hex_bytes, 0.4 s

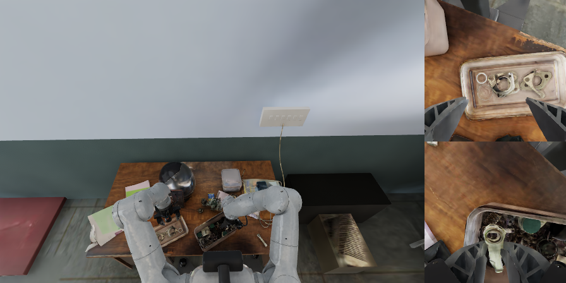R 106 1195 427, 4 100 2, -78 5 -63, 19. L -249 1161 424, 8 98 -21, -93 0 -36, 70. Camera 1301, 0 74 68, 100 0 0

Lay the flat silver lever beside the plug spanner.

87B79D7418017FB803DC88008008008008008001E4
